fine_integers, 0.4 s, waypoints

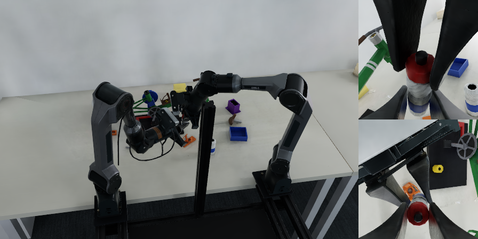R 214 0 210, 37 23 -90, 93 -3 38, 21. L 232 1 164, 56 -81 -18, -81 -49 -33, 22. Camera -688 184 1000, 74 -13 -66, -16 -99 2
21445,-21,20991,20773,21114,6652,2111,23249,148,16365,17063,-13067,17089,2245

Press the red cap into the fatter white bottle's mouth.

20684,576,22266,20707,21322,7018,0,23873,796,14056,17909,-13295,16501,0
